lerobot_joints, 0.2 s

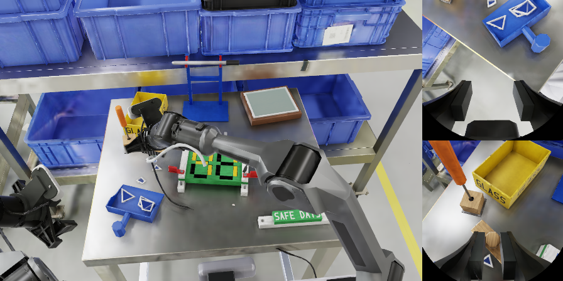R joints 54 128 -112 -27 43 43, 403 139 84, 59 30 -75, 44 -90 -2, 18. L joints 43 60 -34 -35 65 114, 203 324 82, 44 -30 -85, -79 -58 -20, 56. Camera -196 19 736, 67 -4 -75, -7 -100 -2
{"right_j1.pos": 54.4, "right_j2.pos": 127.7, "right_j3.pos": -111.6, "right_j4.pos": -27.4, "right_j5.pos": 42.9, "right_j6.pos": 43.2, "right_grip.pos": 21, "left_j1.pos": 43.2, "left_j2.pos": 60.3, "left_j3.pos": -33.9, "left_j4.pos": -35.4, "left_j5.pos": 64.7, "left_j6.pos": 114.5, "left_grip.pos": 65}

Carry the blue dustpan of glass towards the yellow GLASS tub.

{"right_j1.pos": 54.2, "right_j2.pos": 126.5, "right_j3.pos": -111.1, "right_j4.pos": -28.5, "right_j5.pos": 42.4, "right_j6.pos": 43.6, "right_grip.pos": 0, "left_j1.pos": 43.2, "left_j2.pos": 60.3, "left_j3.pos": -33.9, "left_j4.pos": -35.4, "left_j5.pos": 64.7, "left_j6.pos": 114.5, "left_grip.pos": 66}
